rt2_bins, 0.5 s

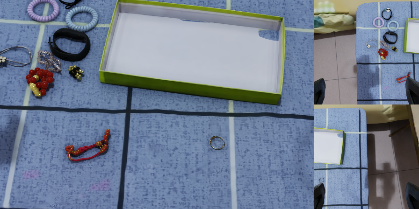R 279 -279 308, 49 -1 -87, -2 -100 0, 98. L 280 281 308, 49 2 -87, 0 -100 -2, 98. Camera -122 4 695, 52 2 -85, 4 -100 0

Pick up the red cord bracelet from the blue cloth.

0 123 153 96 129 145 129 29 118 108 94 136 145 90 29
